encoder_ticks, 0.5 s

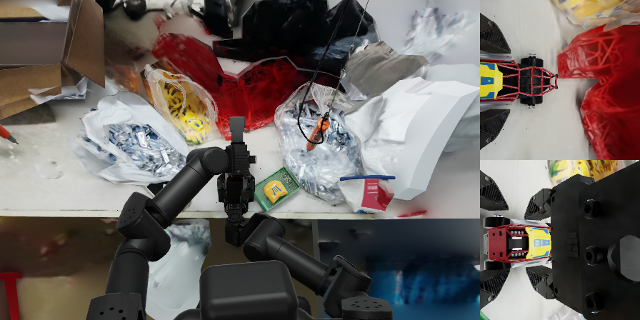R joints -20 -12 59 -85 -48 11 -57, 495 8 22, 83 0 -56, 0 -100 0, 73. L joints -52 6 -59 -56 99 43 61, 548 7 25, 34 -1 -94, 1 -100 1, 72. Camera 54 6 1374, 34 0 -94, -1 -100 0
1821,1908,2723,1086,1499,2173,1402,73,1453,2117,1381,1410,3170,2540,2748,72

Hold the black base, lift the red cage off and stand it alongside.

1819,1907,2725,1087,1499,2172,1404,25,1443,2121,1362,1413,3183,2531,2746,23
